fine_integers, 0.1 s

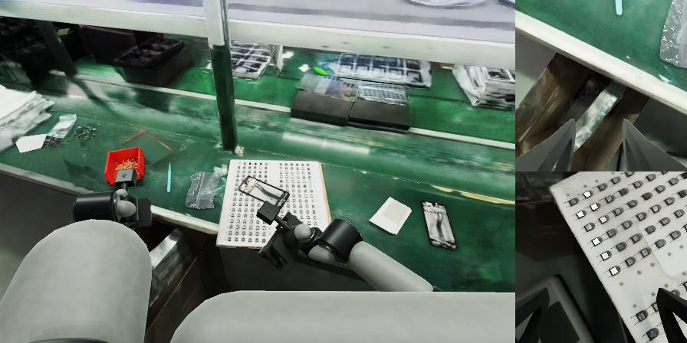R 400 36 60, 34 53 -78, 84 -54 0, 89. L 451 385 108, 54 9 -84, 16 -99 0, 38. Base. Camera 63 60 683, 69 2 -72, 1 -100 -1
40008,3571,6031,-23604,-12955,-8320,8892,45136,38492,10782,-29601,-2351,-8763,3825,0,0,0

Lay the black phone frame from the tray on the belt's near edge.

40006,3570,6030,-23626,-12941,-8322,8892,45143,38465,10780,-29614,-2346,-8769,3818,1019,-117,6
